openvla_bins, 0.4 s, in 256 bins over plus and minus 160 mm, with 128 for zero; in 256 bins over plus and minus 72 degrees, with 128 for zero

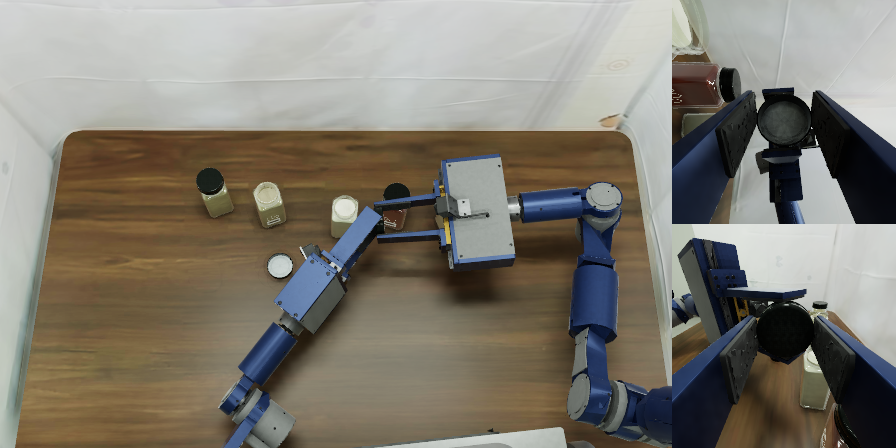R 69 -3 1115, -99 10 8, -7 -94 32, 40. L 48 -1 1114, 61 -78 14, -10 -25 -96, 40. Camera 1205, 0 -32 -95

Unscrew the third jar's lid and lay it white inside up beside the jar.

128 126 126 127 128 128 183 128 128 128 128 128 128 0
